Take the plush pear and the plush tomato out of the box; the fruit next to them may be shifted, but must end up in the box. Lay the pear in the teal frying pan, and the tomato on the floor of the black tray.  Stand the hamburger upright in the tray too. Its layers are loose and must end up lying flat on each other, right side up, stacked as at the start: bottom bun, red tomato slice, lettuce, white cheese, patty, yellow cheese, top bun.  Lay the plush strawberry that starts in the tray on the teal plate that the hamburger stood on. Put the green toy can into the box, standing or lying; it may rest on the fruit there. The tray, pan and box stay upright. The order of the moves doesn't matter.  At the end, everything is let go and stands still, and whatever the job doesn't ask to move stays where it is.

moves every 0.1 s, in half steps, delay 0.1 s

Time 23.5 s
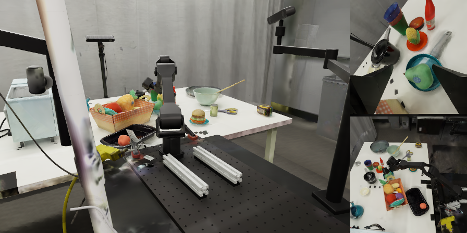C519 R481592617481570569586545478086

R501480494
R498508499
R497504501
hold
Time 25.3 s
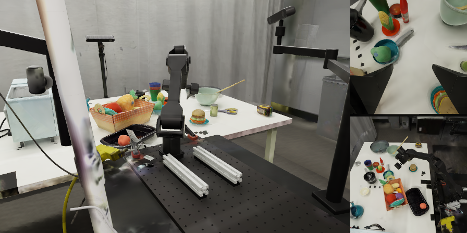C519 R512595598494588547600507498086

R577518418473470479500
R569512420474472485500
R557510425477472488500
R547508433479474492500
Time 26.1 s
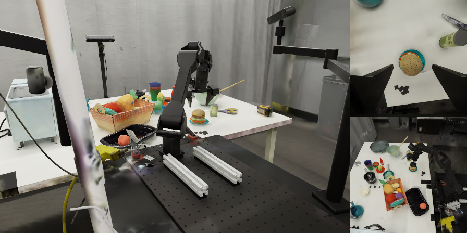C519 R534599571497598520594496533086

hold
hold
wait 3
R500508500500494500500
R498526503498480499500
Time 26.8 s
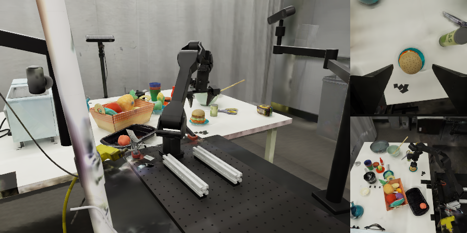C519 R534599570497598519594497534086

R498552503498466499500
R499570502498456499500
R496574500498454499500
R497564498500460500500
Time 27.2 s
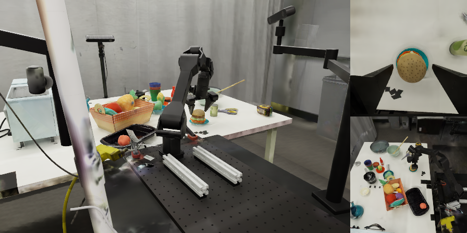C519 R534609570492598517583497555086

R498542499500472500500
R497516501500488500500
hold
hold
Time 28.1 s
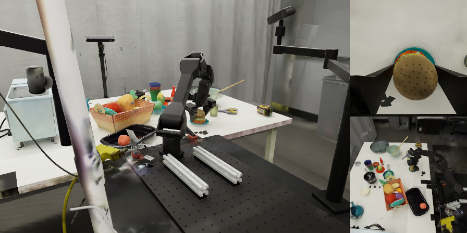C519 R533616570489598515573498568079

R500498500500500500488
R501500498500500500488
R502500501500500500488
R500500500500500500488
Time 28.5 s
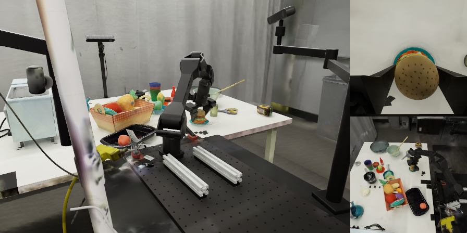C519 R533616570489598515573498568069

R500502500500500500488
R500500500500500500494
R498502499500500500494
R500502500500500500494
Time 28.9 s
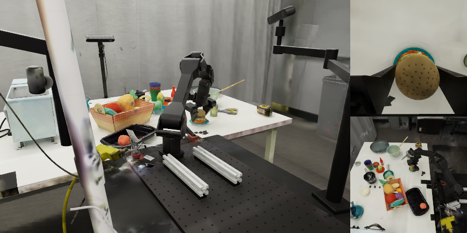C519 R533616570489598515573498568068

R498502499500500500504
hold
hold
hold
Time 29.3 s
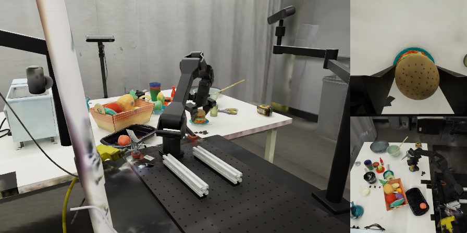C519 R533616570489598516573497568069

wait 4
R495478490
R482442468
R475430464
R486458480
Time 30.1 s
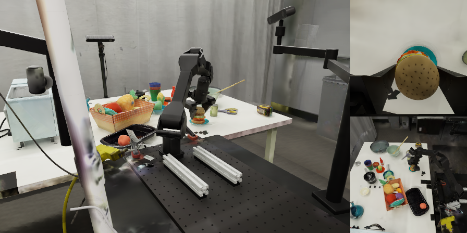C519 R531610566489598515573498568069

R497490493
hold
R501496503
R499496502
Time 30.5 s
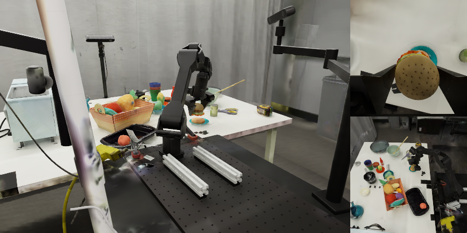C519 R529607564489598515573498568069

R501496503
hold
hold
hold
hold
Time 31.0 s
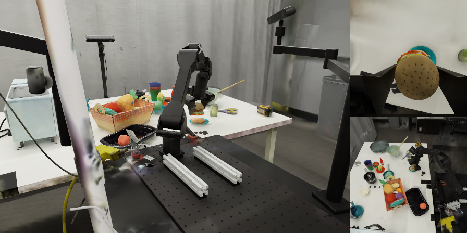C519 R530606564489598516573497568069

R497502498
R489506496
R476514486
R465518477
R456522469
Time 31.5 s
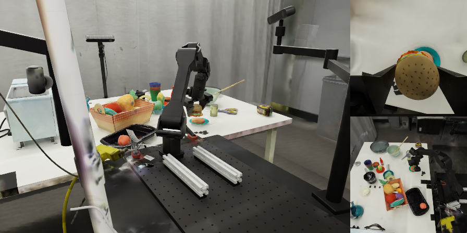C519 R526608563489598516573497568069

R450526463
R446530454
R445530444
R445530439497500501500
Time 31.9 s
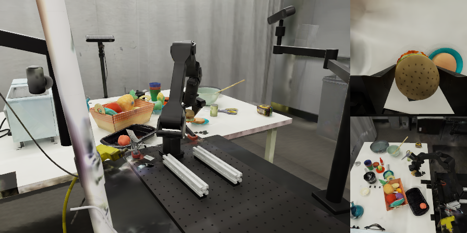C519 R516613554489598516573497568069

R449530437
R455528436
R460524439
R467520445
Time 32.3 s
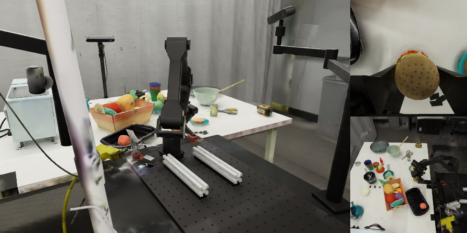C519 R506618542489598515573498568069

R477516456
R488510474
R496504488
R499502495
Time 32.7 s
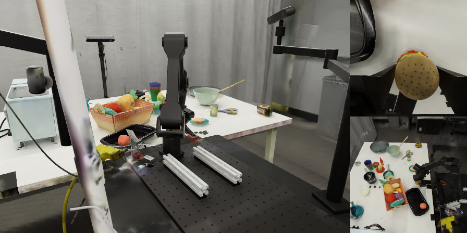C519 R503620535490598516573497568069

hold
R499502497
hold
R501502498500500500518
R502502501500500500518
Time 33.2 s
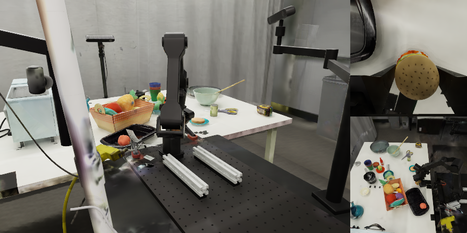C519 R503620535490598516573497568074

R499502497499500502511
hold
hold
hold
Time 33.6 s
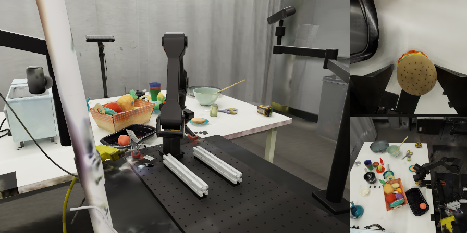C519 R502620534488598515573498568085

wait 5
R502480504
R502434504
R501392503
R498402499
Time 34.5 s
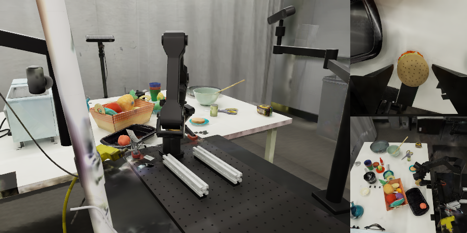C519 R503609534489598515573498568085

R498452499
R500490500
hold
hold
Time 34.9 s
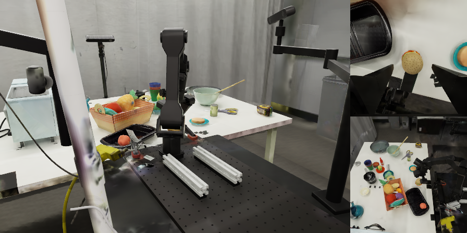C519 R503603534489598515573498568085

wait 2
R502498508
R508496519
R517492534
R528490547
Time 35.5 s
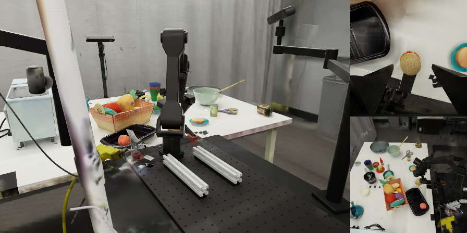C519 R504602537489598515573498568085

R537490559501498498500
R545490569
R550492572500496500500
R557494569
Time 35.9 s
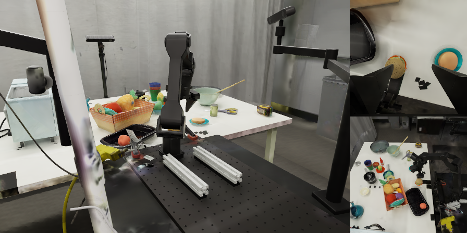C519 R511601549489598515573497569085

R559498566500496500500
R561500558
R560502552501496498500
R556506543
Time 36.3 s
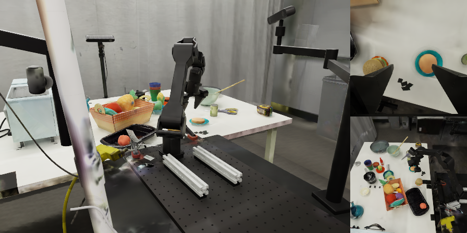C519 R523601561489598515571497570085

R552508534
R543508526
R532506517502498501500
R518504509
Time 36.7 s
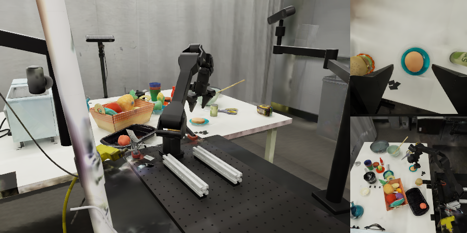C519 R532603568489598515570497571085

R507502504
hold
hold
hold
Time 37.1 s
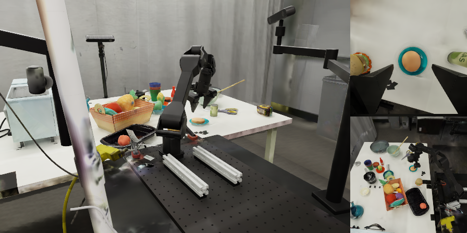C519 R533603568488598515570497572085

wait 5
R500530500501490503500
R497578505506470506500
R495594504508464507500
R497556501504480505500
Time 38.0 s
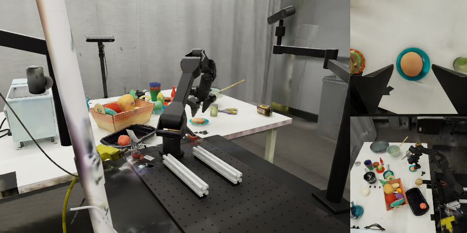C519 R533612569484597516561497580085

R499512502
R501496503
hold
hold
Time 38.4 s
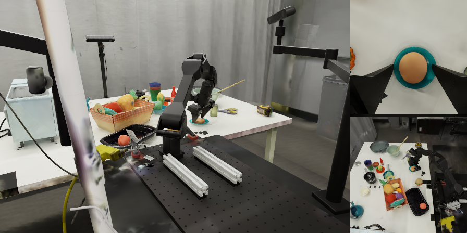C519 R533617568481597516556498583085

hold
R500500500500500500460
R500498500501500498460
R500502500500500500474
R500500500500500500488
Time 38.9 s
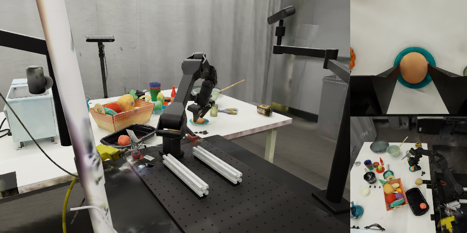C519 R533616569481597516556497583056

R500500500500500500489
R500500500500500500489
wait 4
R496486495
R483464485
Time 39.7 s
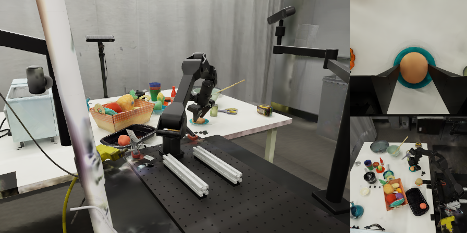C519 R533616569481597516556497583056

R480458483
R487478490
R496496495
hold
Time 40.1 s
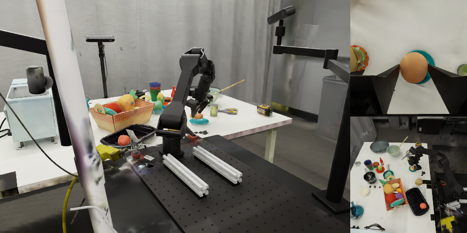C519 R530610567481597517556497583056

hold
hold
hold
R493498500
R473496498
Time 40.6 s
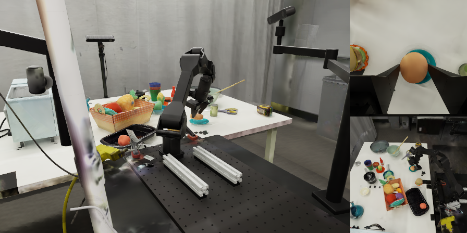C519 R530610566481597516556497582056

R445488495498502499490
R419484487498504499490
R400482477498506499490
R387480467498508499490
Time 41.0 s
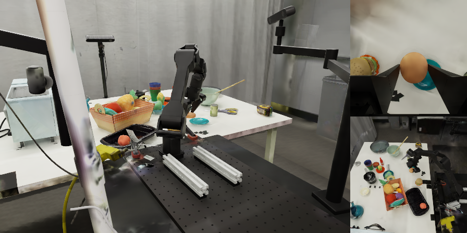C519 R518607564482597516558497582056

R381482454498508499490
R376482442500508500490
R382486429500508500490
R391492418499508502490
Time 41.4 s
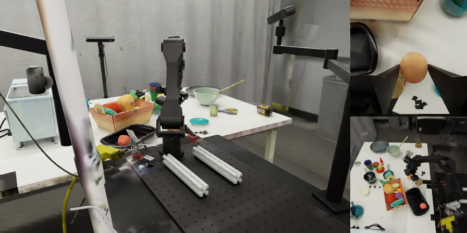C519 R494603554485597516562497579056

R403496414501508503490
R418498416502508501490
R436502420502508501490
R452504432501506503490
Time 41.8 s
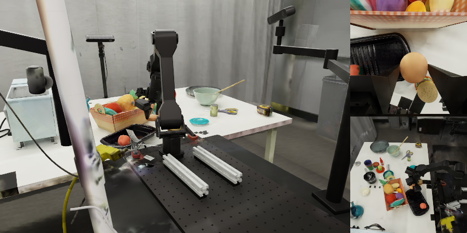C519 R476602538485597518566496575056

R467506445
R481502470502504501490
R493500489
hold
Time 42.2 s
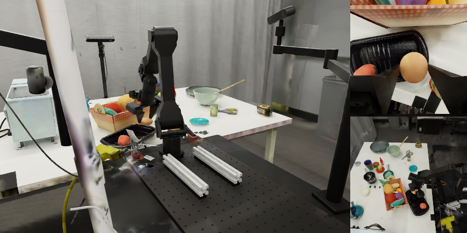C519 R470603529485597519568496573056

hold
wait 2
R489518498
R466556491
R450588479
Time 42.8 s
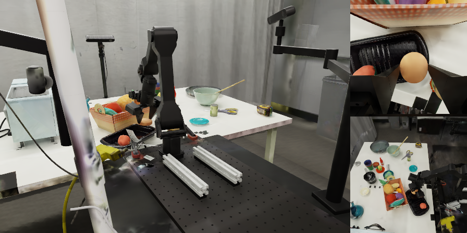C519 R468605528485597520568496573056

R460576478
R482538487
R498508499
hold
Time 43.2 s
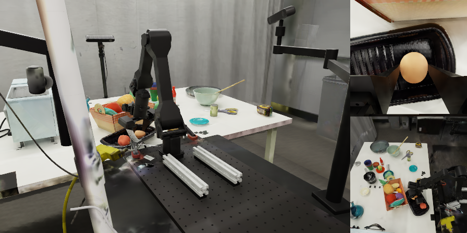C519 R462616525485597519569496573056

hold
hold
hold
R500500500498498499519
R500498500498498499519
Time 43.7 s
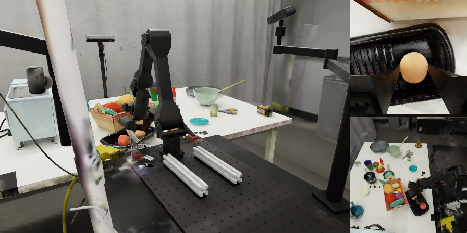C519 R462616525485597519569496573060

R500498500500500500513
hold
hold
hold
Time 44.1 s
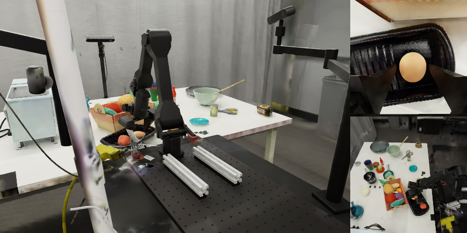C519 R462616525485597519568496573072

hold
R498480496
R494444487
R494432483
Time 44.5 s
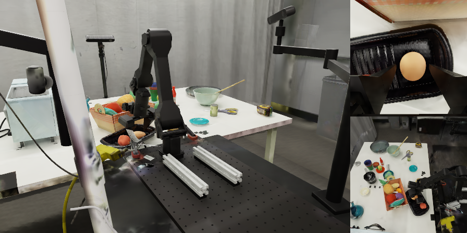C519 R462613524485597519568496573072

R496460491
R499490497
hold
hold
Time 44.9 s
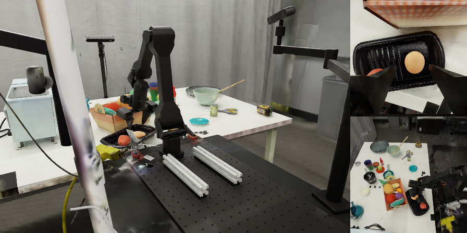C519 R461606523485597519568496573072

hold
R498500496498502499500
R491498483497506501500
R483492471496512500500
R477488456496518500500
R475486445495520497500
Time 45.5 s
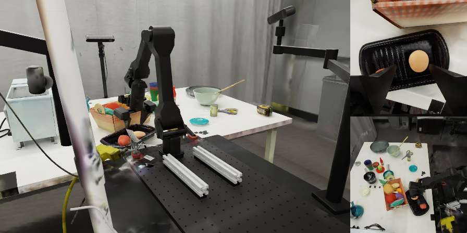C519 R459605519487597518572497569072

R477488437495522497500
R479488438497524498500
R483488439498526496500
R488488442499524497500
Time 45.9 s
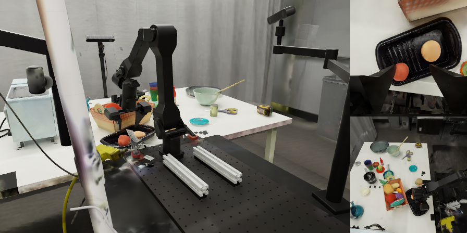C519 R455603507492598517582497557072

R494492452498520499500
R497494463500516500500
R500496477500510500500
R499500490
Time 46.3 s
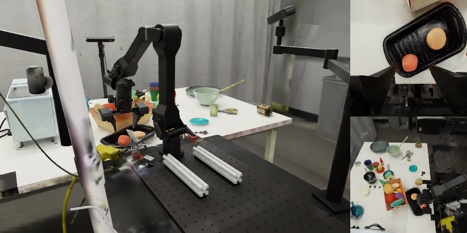C519 R453601499495598518589496546072

hold
hold
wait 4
R497516501
R496554502
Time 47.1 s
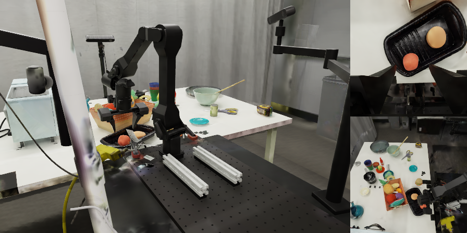C519 R453601498495598519589496545072

R498582503
R499570502
R500532500
R499506502
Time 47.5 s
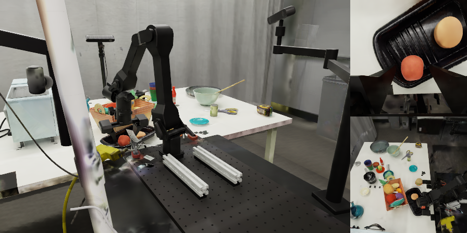C519 R453613499495598519589496545072

hold
hold
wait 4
R498500499500498500460
R500500500500500500460
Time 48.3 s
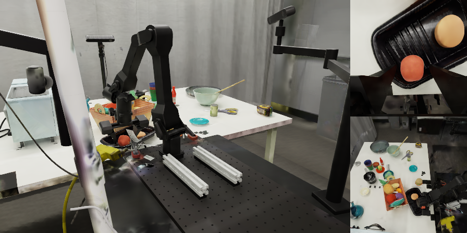C519 R453614499496598519589496545065

R500500500500500500467
R500500500500500500488
R500500500500500500491
R500500500500500500491
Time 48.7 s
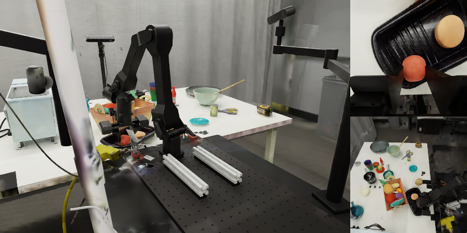C519 R453614499496598519589495545034

R500500500500500500491
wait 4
R509480508
R528442519
R533428522
R519458511
R503490502
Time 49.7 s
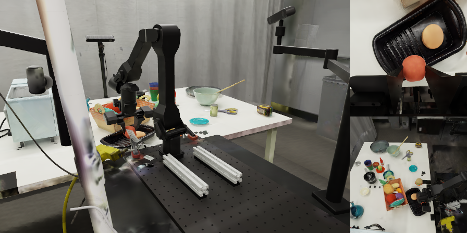C519 R458605502496598518589495545034

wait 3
R501498505
R501496517498498499490
R502490536498496499490
R505486554499494497490
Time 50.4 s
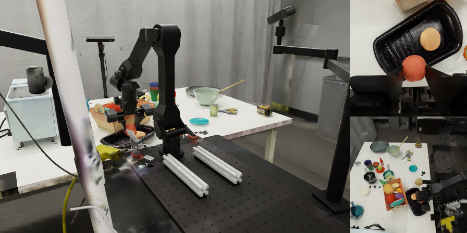C519 R458603504496598518589496545034

R512484573499494497490
R522484588498492496490
R533482601497490498490
R546484609498490499490
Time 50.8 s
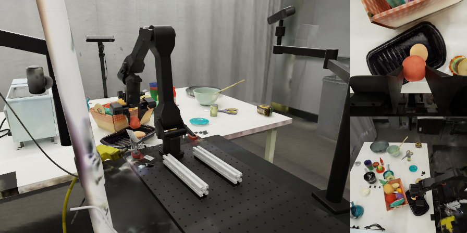C519 R461600519497599516587495549034

R561486616498490499490
R579490617498488499490
R595494613498488499490
R610498608500488500490
